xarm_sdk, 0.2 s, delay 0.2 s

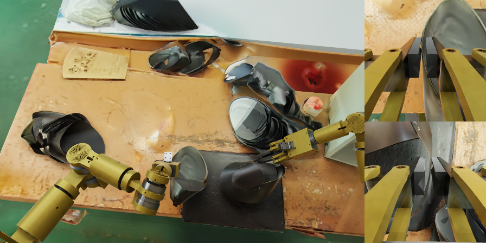R 480 -289 124, -6 56 -83, 99 15 2, 8. L 412 72 137, 41 -3 -91, 2 -100 4, 6. Camera 58 15 1179, 47 3 -88, 10 -100 2
right.set_servo_cartesian([479.8, -289.5, 123.6, 178.3, -34.1, 99.5])
right.set_gripper_position(77)
left.set_servo_cartesian([412.2, 72.4, 137.1, 177.3, -23.9, 2.2])
left.set_gripper_position(59)

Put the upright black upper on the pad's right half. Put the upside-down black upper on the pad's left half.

right.set_servo_cartesian([444.3, -318.5, 84.5, 179.5, -34.4, 108.8])
right.set_gripper_position(0)
left.set_servo_cartesian([408.3, 5.3, 124.6, 177.3, -23.7, -5.1])
left.set_gripper_position(0)
